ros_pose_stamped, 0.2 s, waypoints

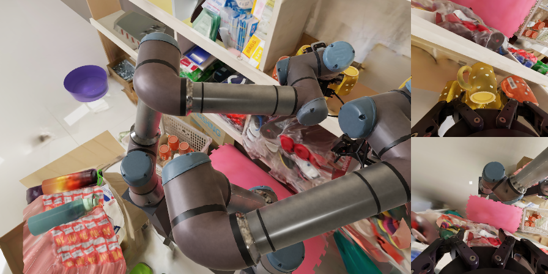R 253 -344 1077, 0 0 -100, -1 100 0, 88. L 589 -156 1060, 62 8 -78, -13 99 0, 88. Camera -248 -144 1723, 49 28 -82, 49 -87 0
right_pose: {position: {x: 0.2534, y: -0.3439, z: 1.0770}, orientation: {x: 0.005, y: -1.000, z: -0.002, w: 0.001}}
right_gripper: {position: 0.0876}
left_pose: {position: {x: 0.5893, y: -0.1559, z: 1.0596}, orientation: {x: -0.061, y: 0.942, z: 0.021, w: 0.330}}
left_gripper: {position: 0.0876}

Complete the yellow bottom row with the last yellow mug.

right_pose: {position: {x: 0.2537, y: -0.3440, z: 1.0769}, orientation: {x: 0.005, y: -1.000, z: -0.002, w: 0.001}}
left_pose: {position: {x: 0.5875, y: -0.1561, z: 1.0572}, orientation: {x: -0.082, y: 0.935, z: 0.031, w: 0.343}}
